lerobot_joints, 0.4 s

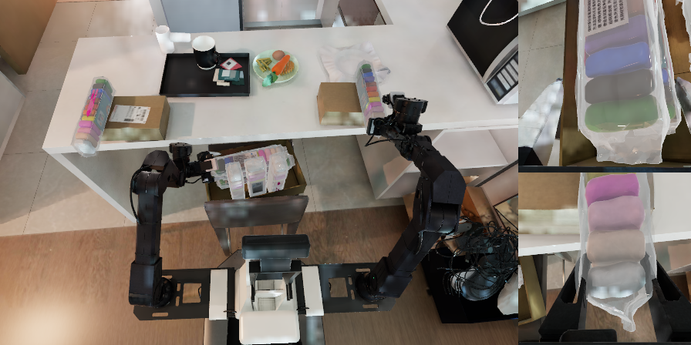R joints -7 112 -81 9 4 -3, 483 -381 123, 80 -3 -60, -4 -100 0, 42. L joints -6 149 -63 -38 -46 65, 468 159 -119, 41 -77 -50, -88 -18 -45, 86. Camera -88 37 844, 47 -3 -88, -3 -100 1
{"right_j1.pos": -7.2, "right_j2.pos": 111.7, "right_j3.pos": -81.3, "right_j4.pos": 9.1, "right_j5.pos": 4.0, "right_j6.pos": -2.7, "right_grip.pos": 41, "left_j1.pos": -6.4, "left_j2.pos": 148.8, "left_j3.pos": -63.1, "left_j4.pos": -37.8, "left_j5.pos": -46.0, "left_j6.pos": 64.8, "left_grip.pos": 85}

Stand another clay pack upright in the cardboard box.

{"right_j1.pos": -7.6, "right_j2.pos": 109.3, "right_j3.pos": -88.9, "right_j4.pos": 19.4, "right_j5.pos": 4.3, "right_j6.pos": -2.8, "right_grip.pos": 0, "left_j1.pos": -6.4, "left_j2.pos": 148.8, "left_j3.pos": -63.1, "left_j4.pos": -37.8, "left_j5.pos": -46.0, "left_j6.pos": 64.8, "left_grip.pos": 85}
